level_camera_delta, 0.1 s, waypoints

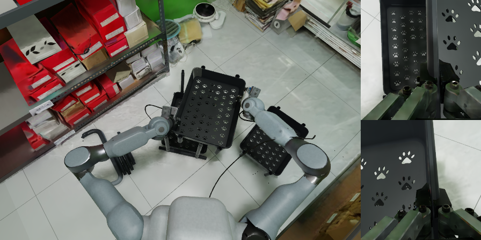R 374 1126 632, 6 79 61, 94 16 -30, 2. L -2 1130 494, 30 81 50, 94 -17 -30, 3. Camera 1573, 1 92 39, 100 -1 0

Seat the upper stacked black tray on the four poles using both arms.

R460500530500500500498 L465500515500498499497
